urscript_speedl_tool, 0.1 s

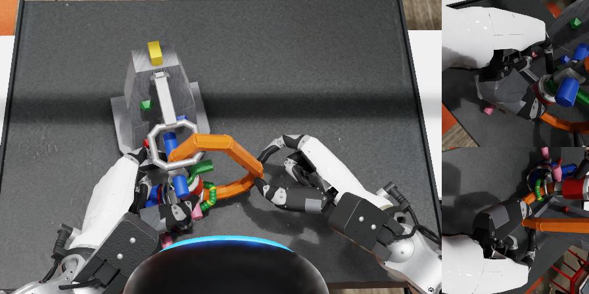R 70 748 310, -93 34 11, 10 -5 99, 17, tips 5 86 180, -5 120 178, -14 82 116, -32 84 115, -51 89 116. L -28 723 288, 81 40 43, 47 -1 -88, 46, tips -3 -66 185, -12 -130 181, -21 -81 116, -38 -83 114, -56 -87 113. Camera 861, 3 91 42, 100 -3 0

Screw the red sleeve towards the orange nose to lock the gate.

speedl(in_tool([0.000, 0.000, 0.000, 0.00, 0.00, 0.00]), a=5) # right
rq_move(255) # right
set_thumb([0.000, 0.000, 0.000]) # right
set_index([0.000, 0.000, 0.000]) # right
set_middle([0.000, 0.000, 0.000]) # right
set_ring([0.000, 0.000, 0.000]) # right
set_little([0.000, 0.000, 0.000]) # right
speedl(in_tool([-0.002, 0.004, -0.004, 0.51, -0.01, -0.36]), a=5) # left
rq_move(111) # left
set_thumb([0.000, 0.000, 0.000]) # left
set_index([0.000, 0.000, 0.000]) # left
set_middle([0.000, 0.000, 0.000]) # left
set_ring([0.000, 0.000, 0.000]) # left
set_little([0.000, 0.000, 0.000]) # left
